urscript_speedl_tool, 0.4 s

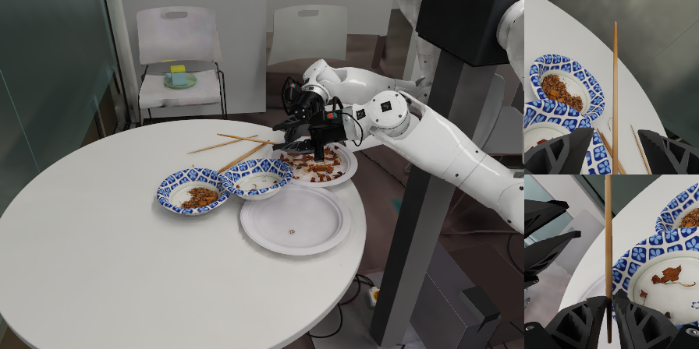R 69 553 901, -41 29 -87, -58 65 49, 3. L 35 501 841, -91 36 21, -7 -65 76, 33. Camera 687, 0 59 81, 100 0 0

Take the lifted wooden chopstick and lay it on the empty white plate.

speedl(in_tool([0.000, -0.002, 0.000, 0.00, 0.00, 0.00]), a=5) # right
rq_move(255) # right
speedl(in_tool([-0.001, -0.002, 0.039, -0.01, 0.01, 0.00]), a=5) # left
rq_move(172) # left
